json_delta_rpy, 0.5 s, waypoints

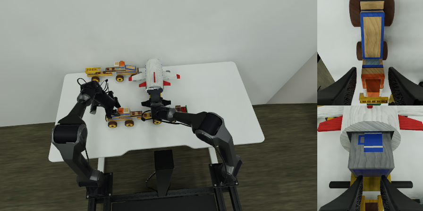R 401 2 120, 71 -1 -71, -2 -100 0, 24. L 339 209 138, -1 -34 -94, 100 -1 -1, 45. Camera -145 19 1007, 50 -3 -87, -7 -100 -1

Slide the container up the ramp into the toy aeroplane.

{"right": {"position": {"x": 40.9, "y": -0.8, "z": 0.2}, "rotation": {"roll": 0.0, "pitch": -0.1, "yaw": 0.2}}, "left": {"position": {"x": 0.1, "y": 0.1, "z": 0.0}, "grip": 0.46}}
